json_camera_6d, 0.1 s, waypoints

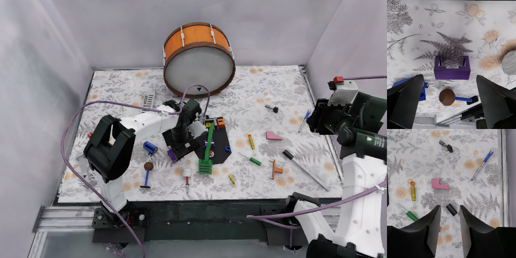R 390 -31 697, 0 -41 91, 100 -2 -1, 25. L -77 88 884, 3 50 87, 52 74 -44, 76. Camera 853, -2 -51 -86
{"right": {"position": [0.390, -0.031, 0.697], "rotation": [-0.021, -0.910, -0.414, 1.000, -0.018, -0.010], "gripper": 0.025}, "left": {"position": [-0.077, 0.088, 0.884], "rotation": [0.855, -0.459, 0.240, 0.518, 0.735, -0.438], "gripper": 0.076}}

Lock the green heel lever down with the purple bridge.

{"right": {"position": [0.390, -0.031, 0.697], "rotation": [-0.023, -0.909, -0.417, 1.000, -0.021, -0.011], "gripper": 0.026}, "left": {"position": [-0.083, 0.103, 0.896], "rotation": [0.860, -0.448, 0.246, 0.511, 0.741, -0.435], "gripper": 0.076}}
